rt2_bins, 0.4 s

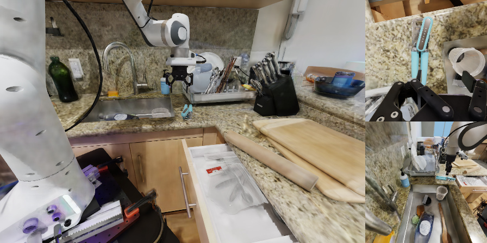R 581 147 279, -3 -1 -100, -70 72 2, 78. Camera 40 -432 508, 62 63 -46, 71 -70 0

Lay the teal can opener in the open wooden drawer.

0 138 114 119 127 128 127 30
